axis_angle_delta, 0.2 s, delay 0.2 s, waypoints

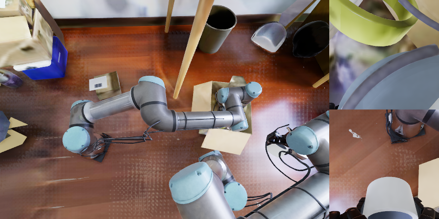R 261 -522 267, -12 -6 -99, 21 97 -9, 76. L 489 -361 46, 3 -6 -100, 60 80 -3, 88. Camera -18 -20 976, 37 7 -92, 32 -95 6

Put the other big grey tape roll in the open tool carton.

right position: 0.0 0.0 0.0; rotation: 0.60 0.59 0.55 0.4; gripper: 3.7
left position: 0.1 0.1 9.4; rotation: -0.28 -0.89 0.37 0.3; gripper: 8.8
